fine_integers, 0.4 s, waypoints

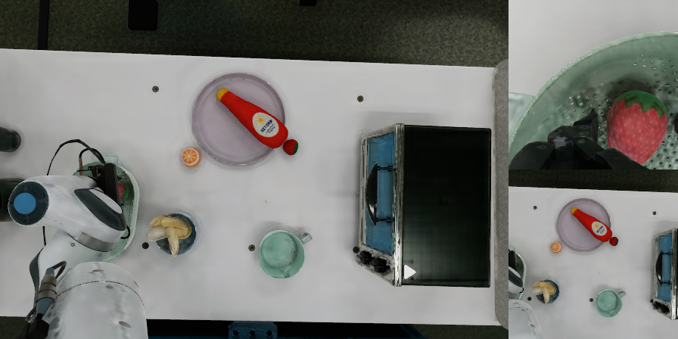R 472 381 27, 0 0 -100, -99 -16 0, 63. Camera 504 28 935, 4 -2 -100, 2 -100 3
47168,38146,2686,-23923,20342,-16,6318

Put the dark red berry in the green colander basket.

47055,38067,2861,-23925,20344,-14,6983
